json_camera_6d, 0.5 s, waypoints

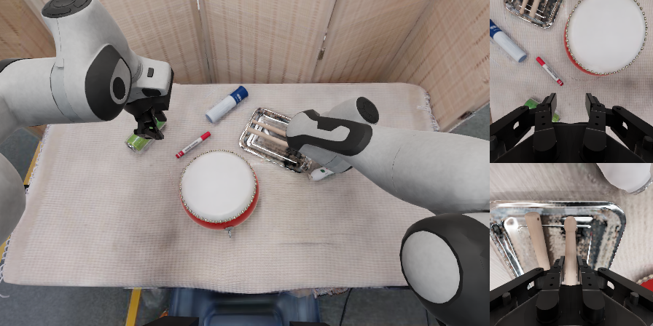R 158 -57 916, -36 19 91, -43 83 -35, 16. L -211 -92 676, 10 39 92, -2 92 -39, 42. Camera 868, -1 -39 -92
{"right": {"position": [0.158, -0.057, 0.916], "rotation": [0.825, 0.521, 0.219, -0.433, 0.831, -0.349], "gripper": 0.016}, "left": {"position": [-0.211, -0.092, 0.676], "rotation": [0.995, -0.016, -0.101, -0.024, 0.922, -0.386], "gripper": 0.042}}

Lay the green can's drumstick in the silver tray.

{"right": {"position": [0.158, -0.059, 0.908], "rotation": [0.823, 0.528, 0.211, -0.442, 0.827, -0.347], "gripper": 0.035}, "left": {"position": [-0.211, -0.092, 0.676], "rotation": [0.995, -0.016, -0.101, -0.024, 0.922, -0.386], "gripper": 0.042}}
